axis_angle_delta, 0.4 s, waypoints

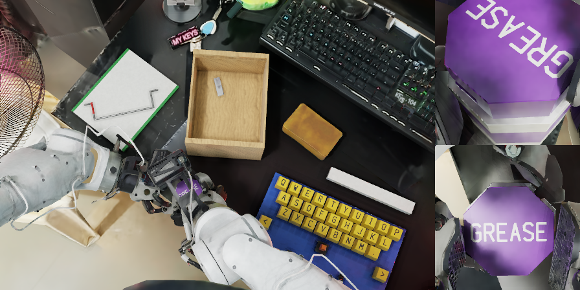R 350 86 82, 44 40 -80, 68 -74 0, 50. L 352 88 32, -5 -94 -35, -100 5 0, 59. Camera 186 4 1079, 25 4 -97, 17 -98 0

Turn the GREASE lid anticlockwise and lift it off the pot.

right position: 0.0 0.0 -0.1; rotation: -0.01 0.00 1.00 12.2; gripper: 3.8
left position: -0.1 0.0 -0.1; rotation: 0.52 0.49 -0.70 0.2; gripper: 4.6
